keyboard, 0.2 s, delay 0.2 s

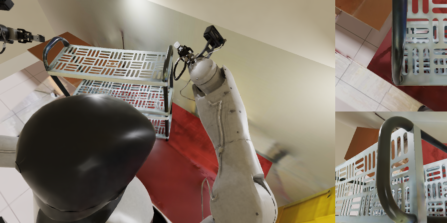R 73 431 602, -19 30 93, 70 71 -9, 120. L -561 408 681, 10 63 77, 99 1 -14, 119. Camera 1111, 0 80 60, 100 0 0

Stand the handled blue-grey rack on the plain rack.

-
